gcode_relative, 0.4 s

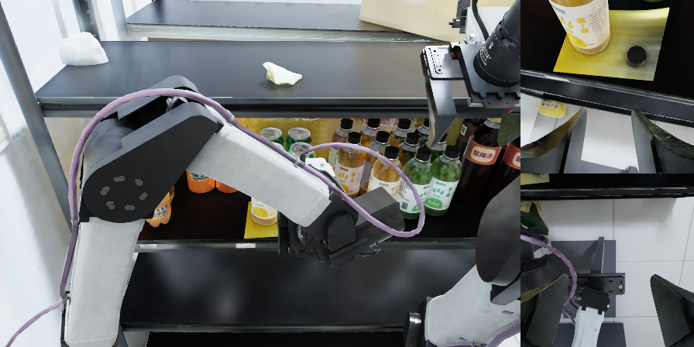R 188 -277 614, 49 -2 -87, -2 -100 1, 87. L 253 -71 368, 86 19 -47, 18 -98 -5, 46. Camera -243 1 862, 81 -1 -59, -1 -100 0

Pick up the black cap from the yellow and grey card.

T2 G91 G1 X22.3 Y-12.4 Z-9.9 A-1.3 B0.9 C1.4 S46.2
